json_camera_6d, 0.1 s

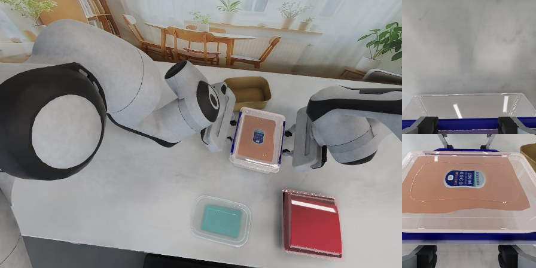R 267 27 793, -58 26 77, 25 -85 47, 55. L 94 -10 813, 56 53 64, 27 -84 46, 53. Camera 768, 1 -49 -87
{"right": {"position": [0.267, 0.027, 0.793], "rotation": [-0.775, -0.466, -0.428, 0.249, -0.846, 0.470], "gripper": 0.055}, "left": {"position": [0.094, -0.010, 0.813], "rotation": [-0.786, 0.085, 0.612, 0.269, -0.845, 0.462], "gripper": 0.053}}

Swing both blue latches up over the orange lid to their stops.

{"right": {"position": [0.258, 0.029, 0.788], "rotation": [-0.779, -0.478, -0.405, 0.263, -0.836, 0.481], "gripper": 0.055}, "left": {"position": [0.103, -0.007, 0.807], "rotation": [-0.793, 0.094, 0.602, 0.268, -0.834, 0.483], "gripper": 0.055}}
